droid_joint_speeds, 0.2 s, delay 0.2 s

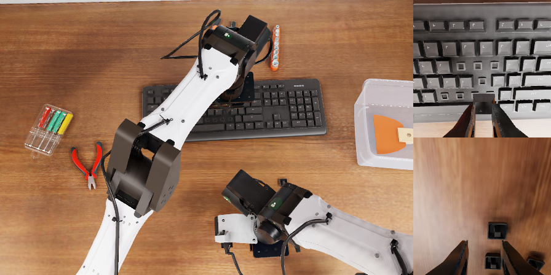R joints 48 84 40 -45 -1 -44, 142 -88 33, -2 2 -100, 100 3 -2, 27. L joints -35 143 135 -76 -2 -35, 426 -31 74, 8 -3 -100, 1 -100 3, 15. Camera 27 35 897, 36 -2 -93, -3 -100 1

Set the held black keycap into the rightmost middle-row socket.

[0.01, 0.01, 0.02, -0.01, 0.01, 0.01, 0.72, 0.01, 0.05, -0.03, 0.05, 0.03, 0.02, 0.88]
